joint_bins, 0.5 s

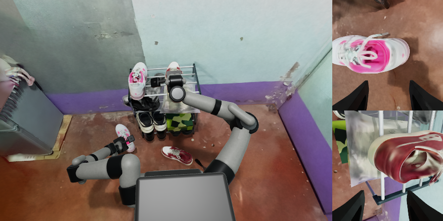R joints -87 36 -52 -116 -23 68 -94, 482 -45 725, 45 -1 -89, 89 0 45, 45. L joints -31 67 -67 -95 15 15 -9, 397 307 216, 44 -16 -89, -84 -42 -34, 44. Camera -129 15 1448, 54 -1 -84, -6 -100 -2

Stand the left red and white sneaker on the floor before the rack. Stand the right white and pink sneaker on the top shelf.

109 125 120 145 155 130 142 130 139 127 136 132 128 121 133 129
